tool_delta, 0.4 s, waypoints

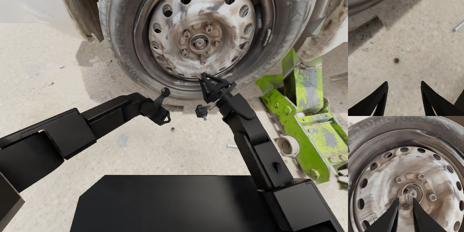R 96 371 355, -60 -15 79, 18 -98 -6, 19. L -40 596 336, 48 87 14, 68 -26 -69, 49. Base. Camera 761, 0 87 50, 100 0 0

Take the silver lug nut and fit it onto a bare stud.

R480497503513475437488 L486483570522494521501 B500500500
